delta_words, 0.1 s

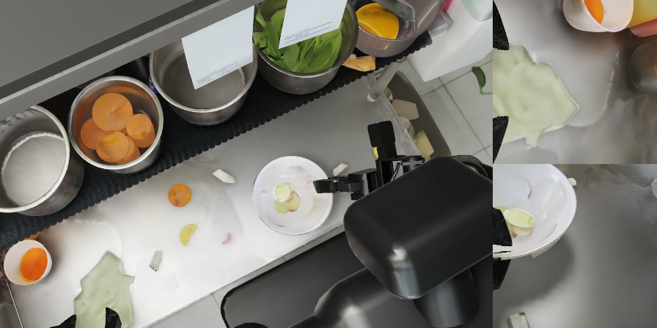R 163 1220 247, -64 75 14, 75 59 30, 6. L -330 1213 -34, -13 77 63, 98 0 21, 66. Camera 1273, 0 97 24, 100 0 0

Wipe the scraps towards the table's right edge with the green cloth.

R up 13 tipaway 0 close 6 L right 0 tipaway 0 close 1
